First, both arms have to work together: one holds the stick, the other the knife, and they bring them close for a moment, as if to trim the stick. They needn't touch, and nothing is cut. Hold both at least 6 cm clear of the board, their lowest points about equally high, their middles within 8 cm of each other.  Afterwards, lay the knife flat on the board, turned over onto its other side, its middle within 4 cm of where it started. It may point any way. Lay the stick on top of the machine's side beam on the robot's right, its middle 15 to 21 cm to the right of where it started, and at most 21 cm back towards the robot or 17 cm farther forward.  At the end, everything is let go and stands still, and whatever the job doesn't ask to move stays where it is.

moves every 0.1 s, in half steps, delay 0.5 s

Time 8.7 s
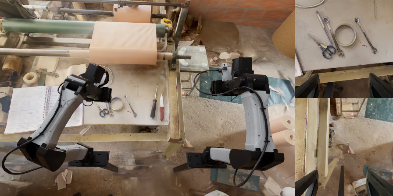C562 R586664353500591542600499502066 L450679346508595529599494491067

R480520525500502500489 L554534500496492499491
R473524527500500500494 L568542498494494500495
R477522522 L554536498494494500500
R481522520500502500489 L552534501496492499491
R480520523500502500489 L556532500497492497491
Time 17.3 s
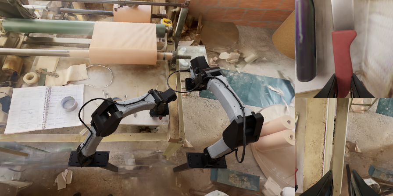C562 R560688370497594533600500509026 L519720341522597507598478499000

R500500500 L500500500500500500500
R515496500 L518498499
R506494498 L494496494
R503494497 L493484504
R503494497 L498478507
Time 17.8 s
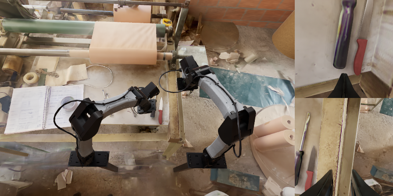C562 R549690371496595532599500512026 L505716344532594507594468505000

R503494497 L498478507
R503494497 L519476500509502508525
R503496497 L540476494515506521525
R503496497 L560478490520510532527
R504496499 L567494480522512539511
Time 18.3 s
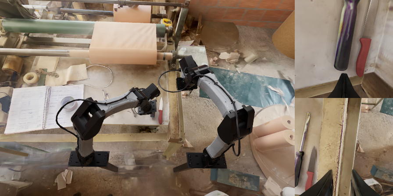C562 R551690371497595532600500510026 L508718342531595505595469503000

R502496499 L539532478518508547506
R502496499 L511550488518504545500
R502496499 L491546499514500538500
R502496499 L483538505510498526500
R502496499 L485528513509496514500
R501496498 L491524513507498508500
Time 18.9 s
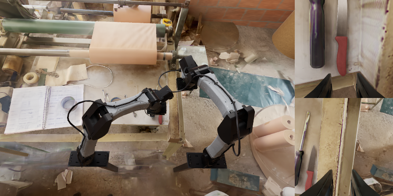C562 R551690371497595531599500510026 L523715339520597513598481491035

L492530509506498506500
L492530507504498507500
L491532505504498507500
L495528506504498505500
R500504500 L495530506504500505500
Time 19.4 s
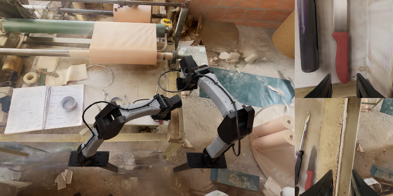C562 R551690371497595532599500510026 L522722338507598517599494490035

R500504500 L494532506502500506500
R500504500 L493532504502500506500
R500504500 L493526504502500508500
L493520504502500508500
R500504500 L495516504502500506500
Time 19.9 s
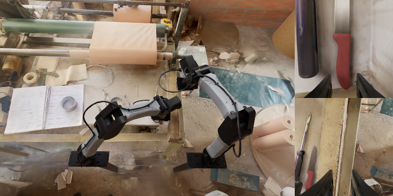C562 R551689371497595532599500510026 L522725338507598518599495490035

R500504500 L495512504504500505500
L495512504504500505500
R500504500 L493510504502500506500
L492510502
L496506501
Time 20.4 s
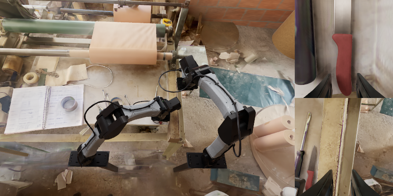C562 R551689371497595532599500510026 L522728338507598518599495490035

hold
hold
L500496500
hold
hold
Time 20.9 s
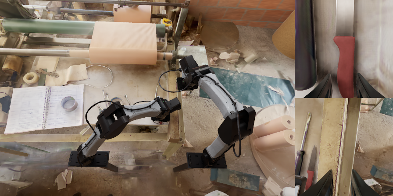C562 R551689371497595532599500510026 L521730339505598519599497490035

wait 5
L502496499500500500490
L502496499500500500490
L502496499500500500494
L502496501
L502496501
L502498501
hold
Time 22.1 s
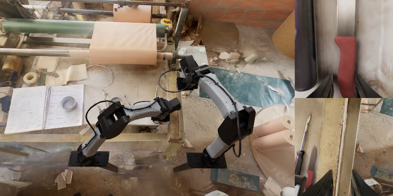C562 R551690371497595532599500510026 L521730339504598519599498490025

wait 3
L501502502502500499505
L501504502502500499505
L501508502
L500512500
L498512501
L496512501
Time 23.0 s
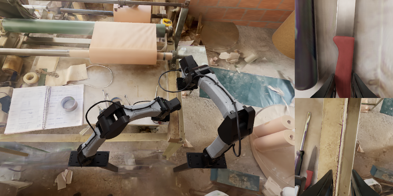C562 R551690371497595532599500510026 L521729339504598519599498490027

L494512500
L493514498
L493514498
L493514498
L493512498
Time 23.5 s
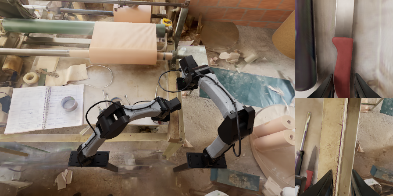C562 R551690371497595532599500510026 L522729339505598519599497490030

L496508499
L498504499
hold
hold
L500502500498500501470
L500502500498500501470
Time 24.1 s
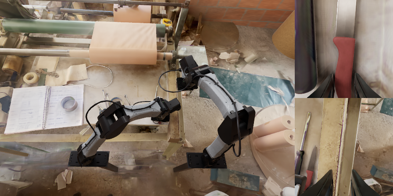C562 R551690371497595532599500510026 L521731339504598520599498490030

L500502500498500501480
L501500498499500498480
L502500499499500498480
hold
hold
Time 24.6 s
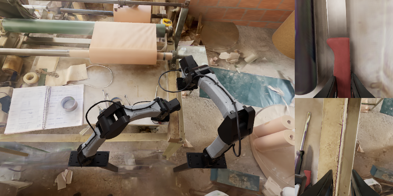C562 R551690371497595532599500510026 L521731339504598520599498490021

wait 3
L501484498
L501466498
L501438498
L502410499
L492388507500502487490
L478378509500502481490
L465382509500502479490
R482504503 L445400519500502479490
R462508505 L429428522500504479490
R447512510502502501500 L419446521500506479490
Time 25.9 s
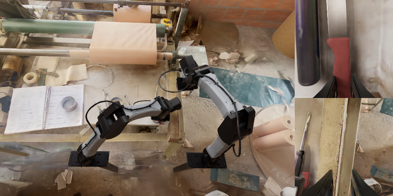C562 R551690371497595532599500510026 L521726339504598519599498490021

R427508516 L422452526503506476490
R418500525509506503500 L434448531506508471490
R409494532511506503500 L438448531507510469490
R435490528511508503500 L466454525507510475490
R437494526509508503500 L463458524507510475490
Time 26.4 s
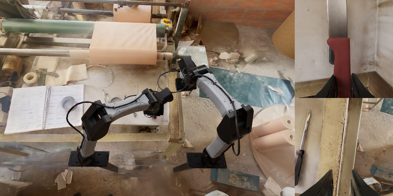C562 R548693370498596529599499511026 L508713341512598516599489491021

R435496526509510503500 L460460525506510473490
R415498530509508503500 L439462525506510471490
R432498519507506502500 L456456526509508476490
R436502515504506501500 L461454524511510476490
R438502515504508501500 L457456524511512474490
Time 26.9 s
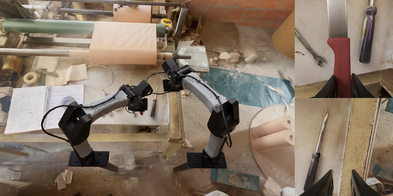C562 R533697372498596529599498511026 L493709346522596515597479491021

R420504520506508500500 L440460523508512472490
R438506510504506501500 L453462523509508476490
R442514507502506499500 L460460521509512476490
R444518509504506499500 L459460517509514476490
R427522516506506500500 L445460519509514474490
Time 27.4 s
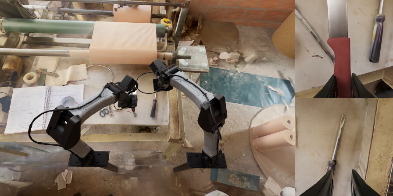C562 R519699376498595531600499509026 L481708349532594513595469491021

R444518507504504499500 L456462513508510479490
R444524502 L461462508508512479490
R451524504504506499500 L464464505508514479490
R449526509504508501500 L458464507508512479490
R455526503504506501500 L462464507507510483490
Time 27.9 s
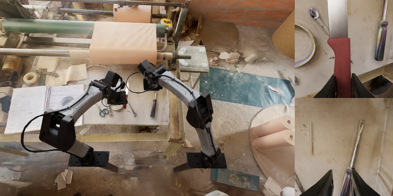C562 R506704378498595532600499508026 L467706355542590514591459492021

R465522500 L476466505507512483490
R473514502 L485466507507512483490
R473506506504504501500 L485466513508510485490
R475504506504504501500 L488468514509508487490
R478506503 L491470513509508487490
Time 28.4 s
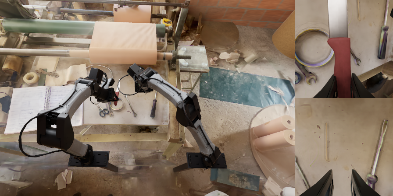C562 R495712379499595532600499507026 L456704357549586514587452491021

R483508499 L493470512507506488490
R484506501 L491470513507506488490
R482506503 L492470515507506488490
R486504502 L495470512507504489490
R490500501 L501472510508504491490
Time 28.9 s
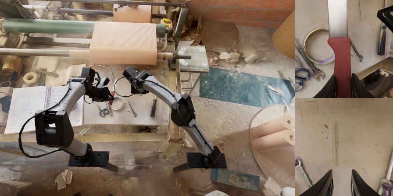C562 R490715379498595532600500506026 L451703357553584512585448488021

R494496500 L505472509508504491490
R494494502 L505472511508504491490
R494494500 L505472511508502491490
R494494502 L505472511508502491490
R494494502 L505476509506502494490
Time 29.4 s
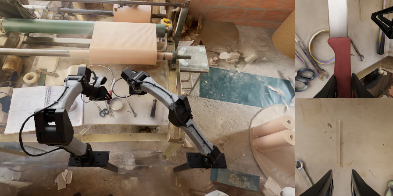C562 R488718379499595531600499506026 L448703358555583512583446488021

R496496501 L504484505505502494490
L502490501
L500496500
hold
hold
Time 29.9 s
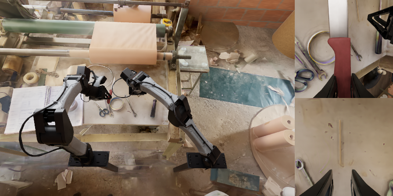C562 R487717379499594533600499505026 L449701359557581513582444486021

hold
hold
hold
R498516513
R497530524
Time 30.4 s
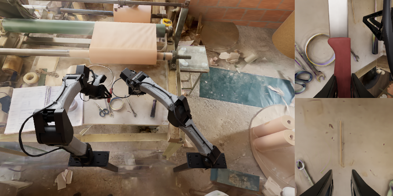C562 R488717379500594533600499505026 L449700360559580513581443485021

R499532523
R503538518499498498500
R504530513
R503526516
R503526516
R503524516
R504524513
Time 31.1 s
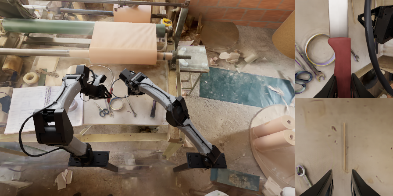C562 R486722380500594533600498505026 L449700360559580513581443485021

R505526511
R505526509
R504516511
R504510511
R504504511
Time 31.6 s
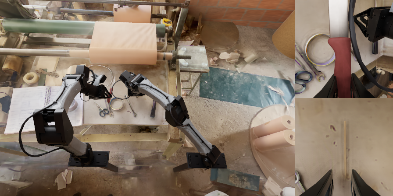C562 R486726381499594533600499505026 L449700360559580513581443485021

R504500511
R505500509
R505500509
R507500508
R506500506
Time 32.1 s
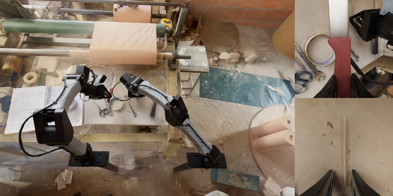C562 R486729381500594533600498505026 L449700360559580513581443485021

R507500502
R506500500
R506500498
R505500496
R505500496
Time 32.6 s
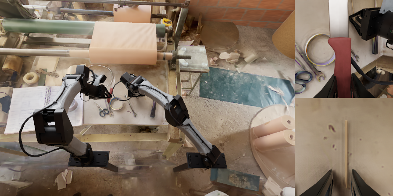C562 R485729382499594534600499506026 L449700360559580513581443485021

R505500496
R505500496
R505500496
R503500497
R503500497
R503500497
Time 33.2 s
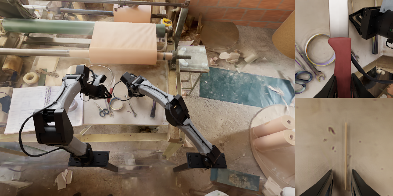C562 R486729383498594535600499507026 L449700360559580513581443485021

hold
R501502498
R501504498
R501504498500498500489
R501504498500498500489
R500504500499498498494
R498504501
R498504501
R492504502
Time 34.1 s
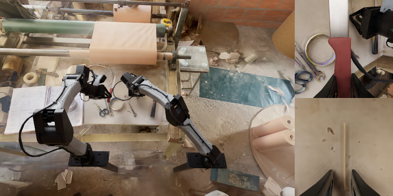C562 R486729383498594534600500506021 L449700360559580513581443484021

R489504504503498503484
R489504504503500503484
R489504504
R490504503
R491504505
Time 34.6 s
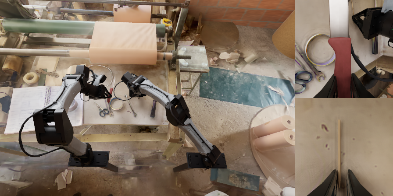C562 R488729382500594533600498507010 L449700360559580513581443484021

R493504504
R497482503501498502499
R499460502500496500499
R506432498500490500499 L520498502499502498490
R517408488498482499499 L537498505499504496490
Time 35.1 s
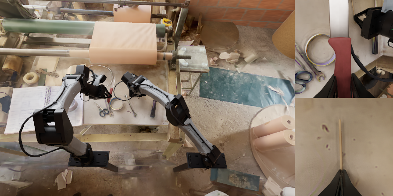C562 R487729382499594533600498507002 L449700360559580513581443484021

R524408482495480497499 L548498506498504494490
R535386479498478501499 L566498511497506490490
R542364481502478506499 L578498516496506489490
R545358478504478507499 L581500519496506487490
R544368480505476511499 L590504521495508483490
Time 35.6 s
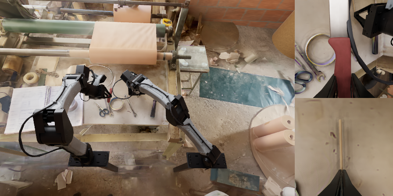C562 R486727383498594534599498510002 L450699360559580513581443485021

R547390475504476507499 L596508519492508481490
R540416475502478506499 L587508517492506481490
R532424480502480508499 L582506517493506483490
R524428482503482510499 L572506516494502487490
R524430482503484510499 L567506515495502489490
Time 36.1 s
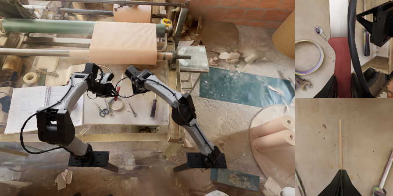C562 R494712380497595532598496521002 L462697361562578511578440480021

R519430486505488509499 L558508512495502489490
R509438489505490509499 L550510512495502491490
R503448491505492509499 L543512512496502493490
R503456489504494507499 L542512508496502495490
R503456489504496507499 L540512507496502495490
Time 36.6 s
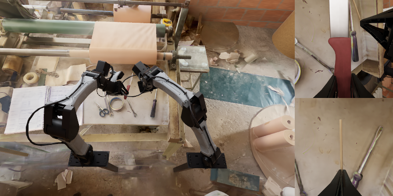C562 R502705377494595530595496531002 L476696363567574507574436478021

R501454491505498509499 L536514508496502495490
R500452492505498509499 L535516510
R500456494505498509499 L535516510
R501468496504498507499 L530516508
R501488498 L523516506
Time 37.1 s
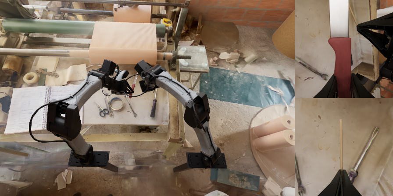C562 R503704377493595529594496533002 L482695364568573507572434478021

L516518505
R501510502 L514518506
R501510502 L514518506
R498510501 L514520506
R498508501 L514516504
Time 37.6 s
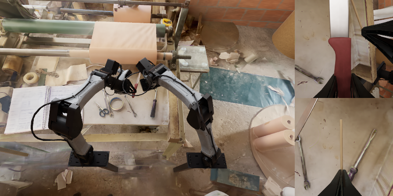C562 R503696376488594532594500535002 L485695365569572507571433478021

R498508501 L511508501
R500508500 L506500500
R500508500
R500508500
R500508500
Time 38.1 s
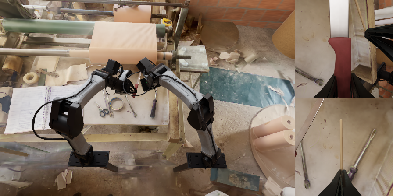C562 R503696376488594532594500535002 L486697366569572506571433479021

R500506500
R500506500
R500506500
R500506500
R500506500
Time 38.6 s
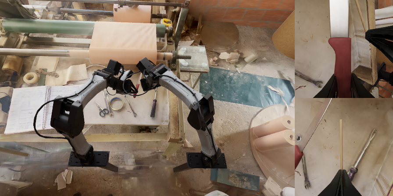C562 R503696376488594532594500535002 L487697366570572506571433478021

hold
hold
hold
hold
R528498487499510498499
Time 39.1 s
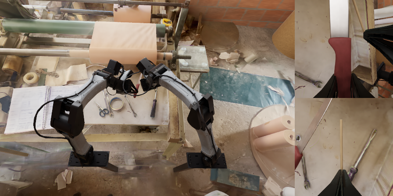C562 R503697376489594532594500535002 L487697366570571505571433478021

R555496475500518500499
R551488476500518500499
R559452482508524506499
R561432488516528510499
R579442472513532509499
R559450482512526507499
R556456485512526507499 L509506487500496513490
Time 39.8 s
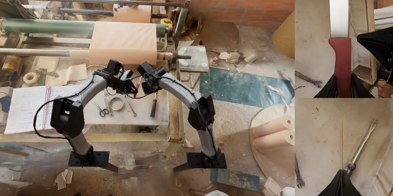C562 R509705371495597525595497531002 L487697366570571505571433478021

R562462483512528505499 L518508476503494522490
R579468470509530503499 L524512468504492532490
R584480472510530505499 L524510463508488539490
R575494477512528507499 L517504468512482545490
R554502486512522505499 L506494479514482538490
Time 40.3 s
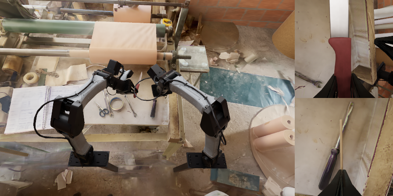C562 R521700367497596529598498518002 L487697366570572505571433479021

R530512497512514505499 L504488484516480537490
R512514507512508507499 L498488486516480537490
R507514508512506507499 L498490486515480535490
R504502511512506507499 L495490489513484529490
R500492513512506507499 L491496492510484526490
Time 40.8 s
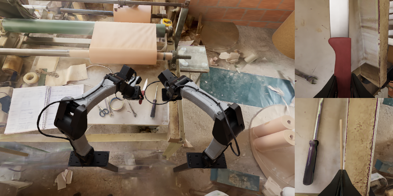C562 R536703359503596528600497503002 L496702356553585504583449478021

R500490513512506507499 L488500495510484526490
R503492510510504505499 L489504497508486525490
R502492508509504503499 L492510494508488525490
R502490508509504503499 L490512495505488524490
R504492505507504502499 L490510495505488524490
